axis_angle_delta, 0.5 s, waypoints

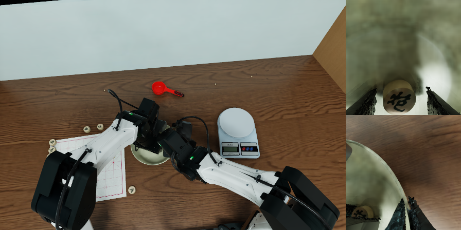R 321 -39 98, 66 10 -74, -13 -96 -25, 6. L 322 37 63, 6 -23 -97, -48 -86 17, 39. Camera 23 -15 813, 50 -3 -87, -10 -99 -2

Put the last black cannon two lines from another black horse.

right rotation: -0.80 0.54 0.27 0.1; gripper: 0.0
left position: 0.0 0.1 -0.1; rotation: -0.52 0.85 -0.04 0.1; gripper: 2.8
